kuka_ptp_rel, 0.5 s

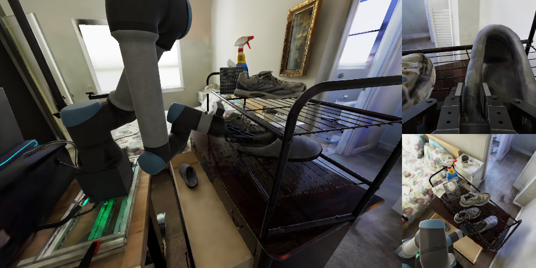R joints -216 -46 137 -249 -73 -7, 560 -154 202, 89 -29 -36, -31 -95 0, 19. Camera 283 -555 442, 21 88 -43, 97 -26 -5

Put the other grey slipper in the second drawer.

PTP_REL {A1 1.89, A2 -25.03, A3 12.58, A4 24.09, A5 -18.25, A6 0.81}
GRIP(0.2)
